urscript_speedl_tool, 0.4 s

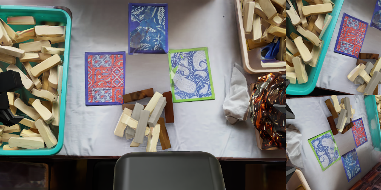R 381 888 175, -60 77 22, 34 -1 94, 80. L -357 931 161, 35 93 11, 30 0 -95, 107. Camera 1171, 0 98 19, 100 0 0

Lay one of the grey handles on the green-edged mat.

speedl(in_tool([0.018, 0.044, 0.194, 0.66, -0.40, -0.94]), a=5) # right
rq_move(123) # right
speedl(in_tool([0.082, -0.057, -0.014, -0.31, -0.21, 0.94]), a=5) # left
rq_move(0) # left
